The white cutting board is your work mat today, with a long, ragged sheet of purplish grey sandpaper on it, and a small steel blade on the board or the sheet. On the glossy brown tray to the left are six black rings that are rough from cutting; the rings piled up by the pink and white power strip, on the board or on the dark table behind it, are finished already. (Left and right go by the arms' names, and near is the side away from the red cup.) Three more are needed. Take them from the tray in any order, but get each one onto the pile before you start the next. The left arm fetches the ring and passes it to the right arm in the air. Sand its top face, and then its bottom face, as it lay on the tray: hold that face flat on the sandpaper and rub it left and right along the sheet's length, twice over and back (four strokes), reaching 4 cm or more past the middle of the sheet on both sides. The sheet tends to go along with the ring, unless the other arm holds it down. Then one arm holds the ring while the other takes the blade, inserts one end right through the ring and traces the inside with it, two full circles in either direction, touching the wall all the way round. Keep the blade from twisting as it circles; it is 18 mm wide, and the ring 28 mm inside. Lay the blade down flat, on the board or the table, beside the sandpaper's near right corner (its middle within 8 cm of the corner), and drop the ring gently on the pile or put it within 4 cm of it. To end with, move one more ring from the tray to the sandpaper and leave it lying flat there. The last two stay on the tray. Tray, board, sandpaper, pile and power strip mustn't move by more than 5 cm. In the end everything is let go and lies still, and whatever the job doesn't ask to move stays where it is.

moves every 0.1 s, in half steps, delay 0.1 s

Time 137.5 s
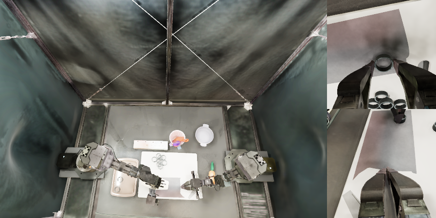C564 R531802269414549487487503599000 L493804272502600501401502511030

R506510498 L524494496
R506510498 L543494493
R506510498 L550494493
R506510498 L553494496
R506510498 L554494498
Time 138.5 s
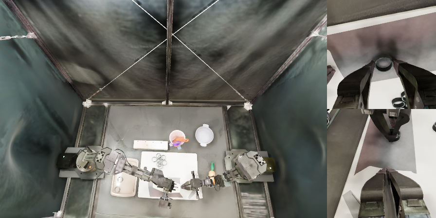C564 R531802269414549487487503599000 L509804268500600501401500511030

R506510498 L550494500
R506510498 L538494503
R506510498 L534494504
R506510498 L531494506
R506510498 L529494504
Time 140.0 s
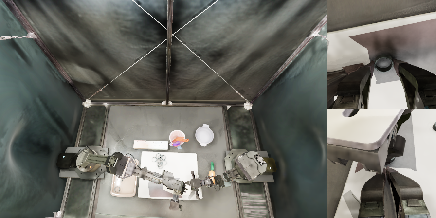C564 R531802269414549487487503599000 L522804266500600501401499511030

R506510498 L507496510
R506510498 L507498510
R506510498 L507496510
R506510498 L506496508
R506510498 L504498507
R506510498 L501498504
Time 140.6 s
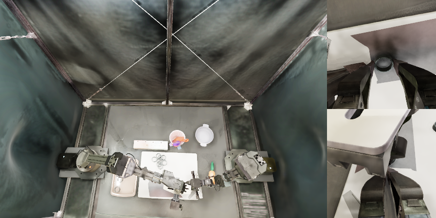C564 R531802269414549487487503599000 L523804266500600501401500510030

R506510498 L502496506
R506510498 L502496506
R506510498 L501498504
R506510498 L501498504
R506510498 L501498504
R506510498
R506510498
R506510498
R506510498
R506510498 L498500504
R506510498 L492502503
R506510498 L479502505
R506510498 L463506506
R506510498 L446506505
R506510498 L434504499
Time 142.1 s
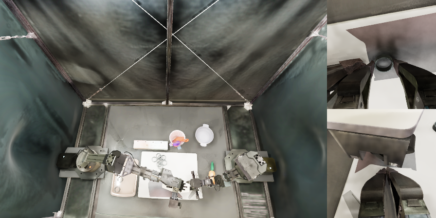C564 R531802269414549487487503599000 L521804269502600501400502509030

R506510498 L428504493
R506510498 L423506489
R506510498 L422506485
R506510498 L422504485
R506510498 L421504483
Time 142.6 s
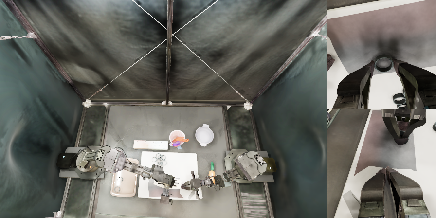C564 R531802269414549487487503599000 L509804273502600501400502509030

R506510498 L421504479498504504490
R506510498 L425504478498504504490
R506510498 L427504477498504504490
R507510500 L436504476
R506510498 L444502475
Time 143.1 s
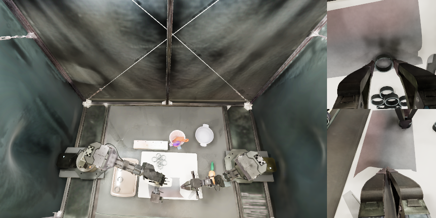C564 R531802269414549487487503599000 L496804275502600501400501508030

R506510498 L462502475
R507510500 L473504475
R507500500 L479492473
R506488498 L482480473
R509474499501496494500 L486468476497504495490
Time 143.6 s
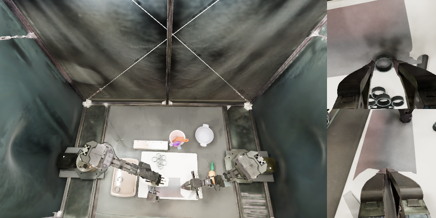C564 R531802269414550487487503599000 L493803276501600501400501508030

R506460498501496494500 L490460478495504489490
R511460498502492489540 L496466486492502477490
R513468498502488482540 L500478493489502469490
R518474502504484478530 L503486501486500461490
R518474502508480476510 L505488504487500458490
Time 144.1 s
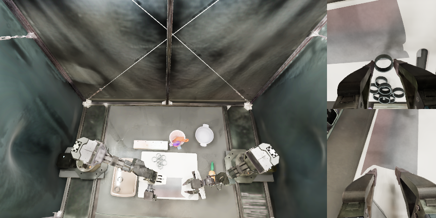C564 R535798268423561482480503598035 L494796276518598496402518508030

R516476499510480476500 L506486506488498457490
R512474497512478478500 L506488506488498457490
R511476495513478477500 L506490506490500456490
R508478497514478478500 L507490507490498456490
R508480497514478478500 L509488506492498455490
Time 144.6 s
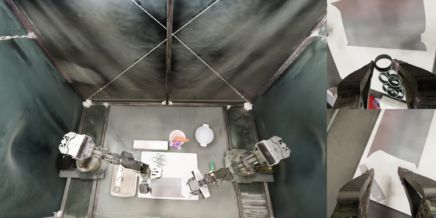C564 R541795267442578477464501593040 L499791281551585489414551502030

R508482497514478478500 L507490507493498457490
R505482497514480478500 L508488509494498456490
R503482498515480480500 L509490511495496457490
R502484499515480480500 L511488512495492457490
R503488498517480479500 L510490515495492457490
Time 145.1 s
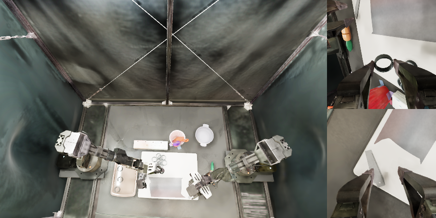C564 R546794266463590479449499586040 L504785287578561488438579499030

R502490496517478479500 L508496516498494458490
R502490496517478479500 L509498518498494458490
R506492494517478479500 L509496513499494460490
R504492492515478480500 L508498512500496461490
R499492491511484488500 L501506502500498476490
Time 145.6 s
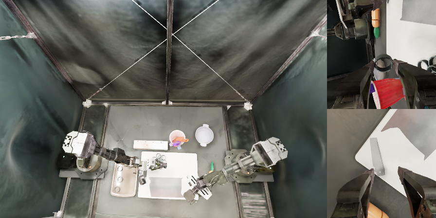C564 R549794267484598488436499577040 L509779294596529494471595495030

R496492493509488492500 L500510500501498480490
R494490492509488492500 L501510497500500483490
R496492493509488492500 L499512498502500484490
R494492492507488493500 L499510498502500484490
R493492493502492496500 L498514489502500492490
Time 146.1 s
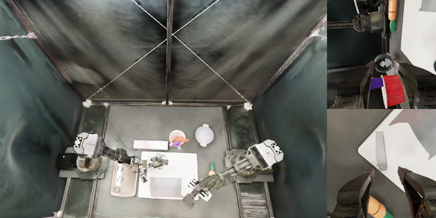C564 R550794266496600496429500571040 L512776298599510498490599496030

R492490491502492496500 L499510491501500490490
R493490493504492495500 L501508490499500488490
R494490492505492497500 L502506492499500488490
R492492491502492499500 L502508489500502493490
R490490492 L500512486
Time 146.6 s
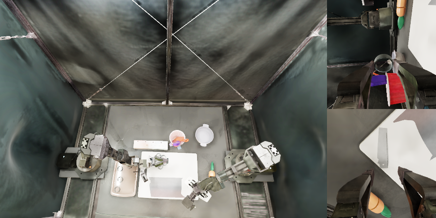C564 R551794266502600501426501567040 L512775300600500500500600498030

R488490493 L499514484
R488490493 L498512482
R487490492 L498514482
R490492492 L498514479
R495494496 L498510482
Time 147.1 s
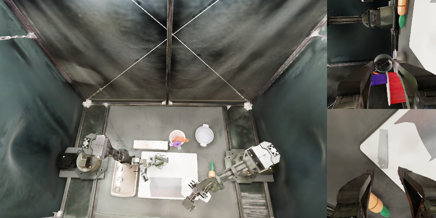C564 R550794266502600501425501566040 L512776300600499500501600498030

R496496498 L497506485
R499496498 L499502491
L499504498
hold
hold
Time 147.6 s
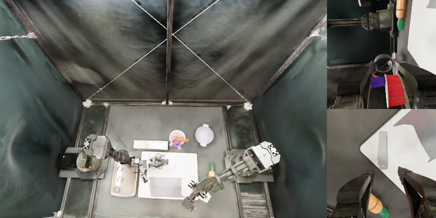C564 R550793265501600500425501566040 L512776298600500498500600498030

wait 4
R500506500
R500510500
R503524501
R506536498
R509544499
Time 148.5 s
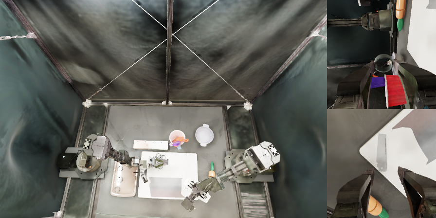C564 R549794265500600499425500566040 L512777298600500498500600498030

R509546499
R510544501502502496500
R513542501
R511532502
R509522503
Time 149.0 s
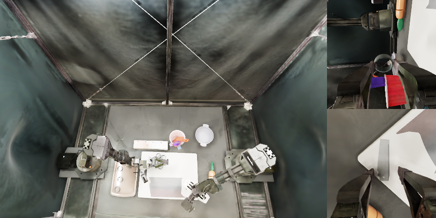C564 R549801264500600500424500565040 L512777298600500498500600498030

R509514503
R509512503
R509510503
R509510503
R508510502502502496460
R507510503502502499460
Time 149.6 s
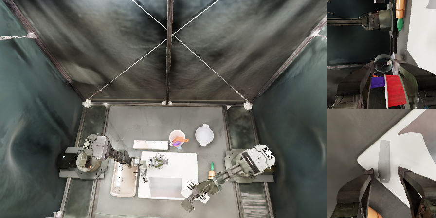C564 R550802264500600499425500566033 L512777298600500498500600498030

R504508507502502499474
R501510509502502499484
R500508507502502499484
R500508507502502499484
R501498509
R501486509
R500468514502504499490
R493448519502510499490
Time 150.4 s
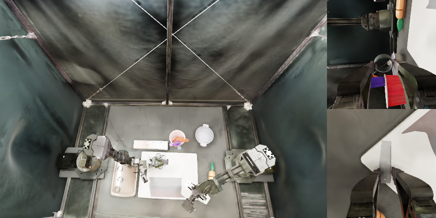C564 R551802264501600500425501566017 L512777298600500498500600498030

R476444536501524502490
R464448551499534503490
R454452565499542503490
R452452568499546503490
R465464548499532503490
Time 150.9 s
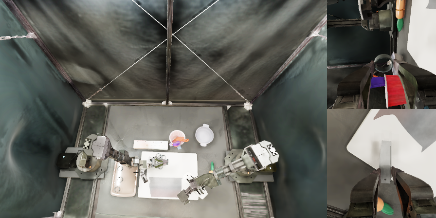C564 R547793273503600501440501580017 L512777298600500498500600498030

R465464548501532504490
R462460555501536504490
R466464547501530504490
R465464555499532503490
R460460558499536503490
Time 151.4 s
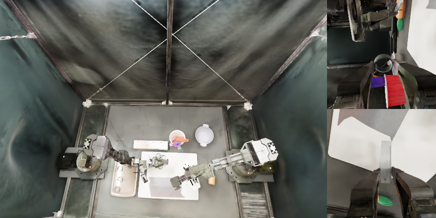C564 R542787283504600501461501592017 L512777298600500498500600498030

R465464548499530506490
R465466552501532504490
R465466552501532504490
R467466551499532503490
R467472548499528503490
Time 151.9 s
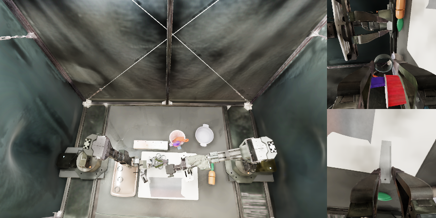C564 R536781293502600500484501599017 L512777298600500498500600498030

R471478539499522503490
R474480529499518503490
R476482526501514502490
R480484521501512502490
R481488518501508502490
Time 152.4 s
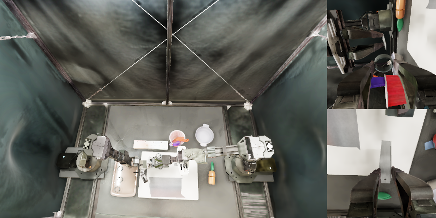C564 R532777299502600499498501600017 L512777298600500498500600498030

R478490515
R476490514
R479492512499504503490
R481494511
R484492508
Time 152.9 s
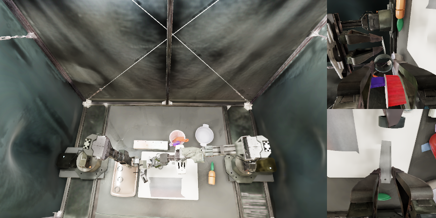C564 R529777300503600499500501600017 L512777298600500498500600498030

R487492509
R488492508
R490494507
R493494507
R493492507
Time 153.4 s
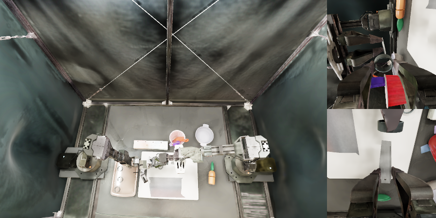C564 R528777301503600499500501600017 L512777298600500498500600498030

R494494506
R497496502
hold
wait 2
R494498502
R491498501
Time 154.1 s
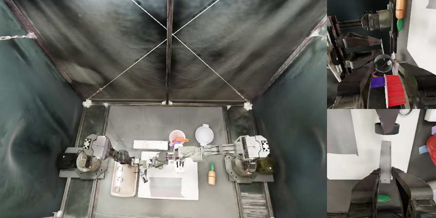C564 R527776301501600499501501600017 L512777298600500498500600498030

R484500501
R484502501
R488500501
R494502502
R496502501
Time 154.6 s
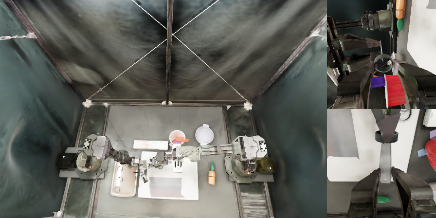C564 R524775301501600499501501600017 L512777298600500498500600498030

R494502502
R493502500
R491500501
R493502500
R493502500
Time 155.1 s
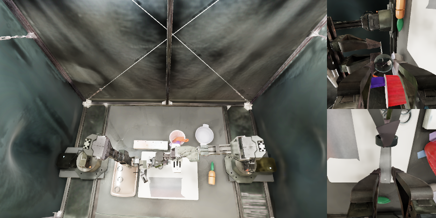C564 R523775301501600499501501600017 L512777298600500498500600498030

R491502501
R494502502
hold
hold
hold
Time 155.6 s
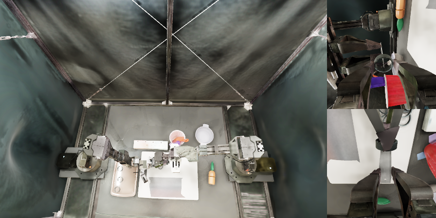C564 R522776301501600499501501600017 L512777298600500498500600498030

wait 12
R494498499
R489498498
R483500500
R479500497
R481502503
R483502507
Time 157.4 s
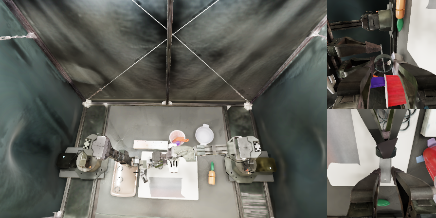C564 R518776301501600499501501600017 L512777298600500498500600498030

R491496511
R497492514
R499486503
R500482493
R498480487
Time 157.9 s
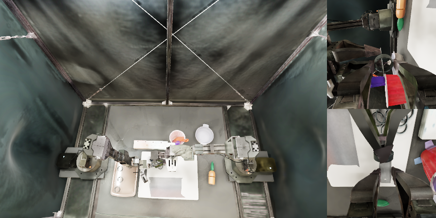C564 R517775303502600499502501600017 L512777299600500499500600497030

R499482481
R499486477
R500492476
R500498478
R500502478
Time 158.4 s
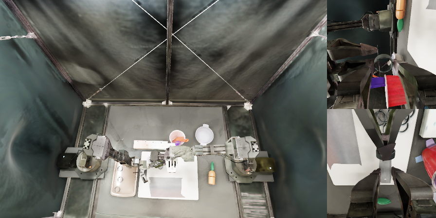C564 R517773301502600499503501600017 L512777298600500498500600498030

R500510483
R500518486
R504524492
R506528498
R508526504
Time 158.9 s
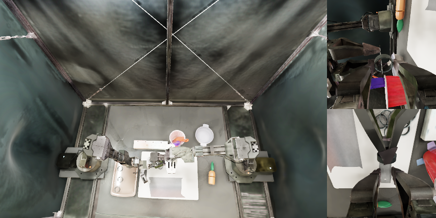C564 R516775300500600499503501600017 L512777298600500498500600498030

R507524510
R508520516
R506516520
R507506517
R508502516 L501498497
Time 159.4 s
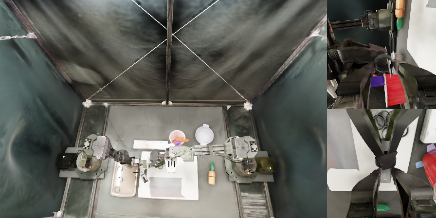C564 R516778302500600499502501600017 L512777299600500499500600497030

R508494512 L500498493
R508488512 L500498493
R504482507 L500498493
R504476502 L500498493
R502472496 L500498493
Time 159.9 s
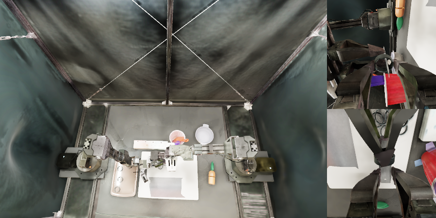C564 R517777303502600499501501600017 L512777299600500499500600497030

R502470489 L499498496
R499470481
R498472479
R499478477
R499484477 L501500504
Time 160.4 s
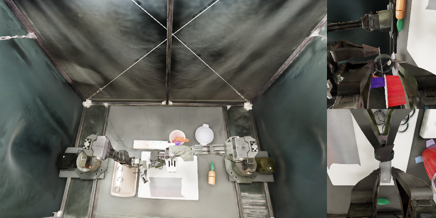C564 R517774301503600499502501600017 L512777298600500498500600497030

R500494478 L500500507
R499500481 L501500504
R500506486 L501500504
R501514487 L500500507
R504520495 L501500504
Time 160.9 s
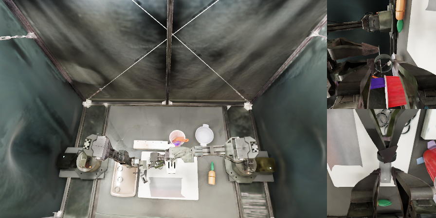C564 R516774300501600499502501600017 L512777297600500498500600498030

R506524501
R508524509
R507524514
R508518519
R508514519
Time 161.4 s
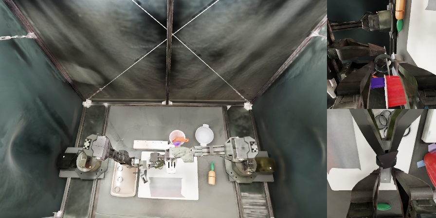C564 R516778301500600499502501600017 L512777298600500498500600497030

R507506517
R507502517
R509496513 L501498494
R508488512 L501500494
R507482507 L501498494
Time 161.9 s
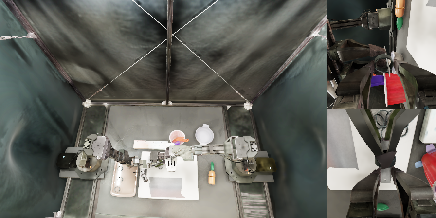C564 R516778303501600499501501600017 L512777299600500499500600497030

R504474502 L501498494
R501472494 L499498496
R499470488 L501498497
R499472481
R500474478
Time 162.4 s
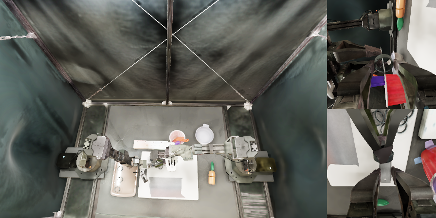C564 R517775303503600499502501600017 L512777299600500499500600497030

R499478481
R499484481
R498490479
R501496480
R499502481
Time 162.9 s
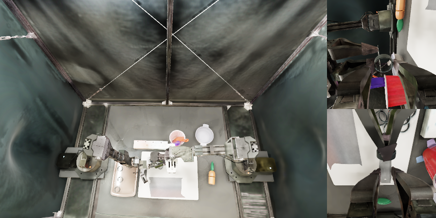C564 R517774301503600499503501600017 L512777298600500498500600498030

R500502483 L501500504
R503500483 L501500504
R506500484
R504498485
R504498485
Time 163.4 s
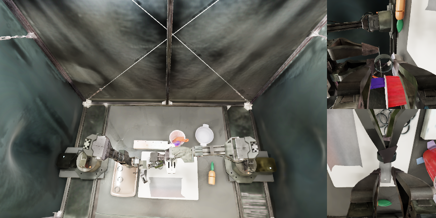C564 R516774300501600500503500600017 L512777298600500498500600498030

R504498485
R505498487
R504498488 L501500504
R503496491 L501500504
R502496492 L499500506
R501496494 L499500506
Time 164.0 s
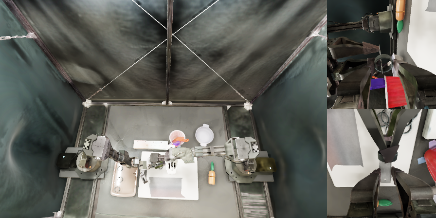C564 R517774299501600500502500600017 L512777297600500497500600498030

R501498494 L499500506
R501498494 L499500506
R501498494 L501502504
R501500494 L501502504
R499500496 L501502504
R499500496 L499502506
R499500496 L499502506
R499500496 L499502506
L499502506
L499502506
L499502506
L499502506
L499502503
R499506510 L499502503
R501512523 L499502503
R515512522 L499502503
R531510520
R544508519
R552506516
R553508518
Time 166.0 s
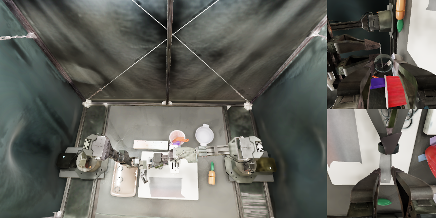C564 R521775300500600499501501600017 L512777298600500498500600497030

R552508516 L499502498
R542516513503496498490 L498504482497504507490
R534524511504490499490 L495504472492508513490
R533538495504478499490 L493502476486506519490
R533544480504470499490 L491500482486506522490
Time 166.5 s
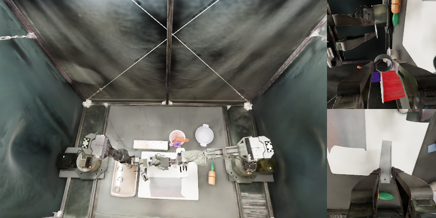C564 R531776294501600498493502600017 L512779302600506502494600494030

R523538492503478498490 L492498484490506517490
R524538489503476498490 L491498487491504518490
R529544485503472498490 L491502489487502521490
R522536493504480499490 L492498488490502517490
R522538485504476499490 L491500489488502518490
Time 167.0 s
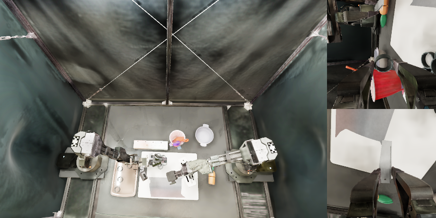C564 R538783284501600498468502595017 L509781302597522501478596485030

R525544483504470499490 L490502492486500522490
R517538493503478498490 L492500491491502516490
R519540489504476499490 L494498492491500518490
R523546484503470498490 L494498492487500521490
R517540493503478498490 L499492488490500514490
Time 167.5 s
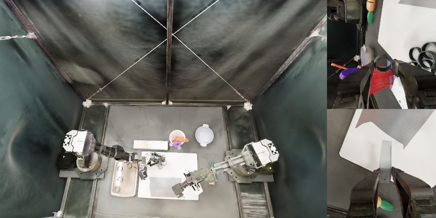C564 R543789274501600499446501584017 L506784303592538501463590476030

R520542487503476498490 L502490492490500514490
R522548483503472498490 L502492492489498519490
R522554483505470497490 L499494496487496523490
R518552488505476497490 L498494497488494525490
R507548510505490497490 L498492497488494525490
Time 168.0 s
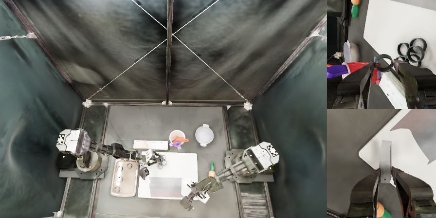C564 R549795264500600498426501568017 L503786304584555502449579466030

R498544523 L499492496488494525490
R495540532503504498490 L499490496488494525490
R492536532503506498490 L499490496488494525490
R493530533505506497490 L501490497491492526490
R493524533505506497490 L502492496493492526490
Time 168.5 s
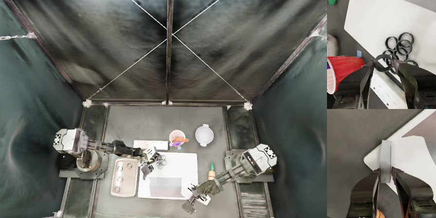C564 R550800262500600498423501564017 L499789306569573501436561452030

R493520533505506497490 L502492499498496526490
R493518533505506497490 L501494497496496527490
R493518533505506497490 L499496498495492528490
R493518533505506497490 L499498498493492529490
R495514528503506498518 L501498497493492529490
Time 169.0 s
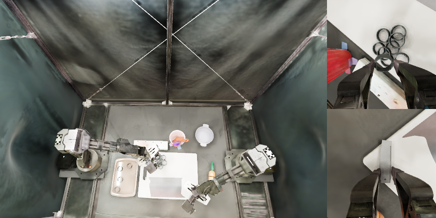C564 R550801262500600499423501564017 L496790308552585502429545445030

R496508519502504499518 L499498498496490529490
R499504510502502499515 L499498498496490529490
R501504504 L502496499497492528490
R501504504 L502496499497492528490
R499504506 L500496500497492528490
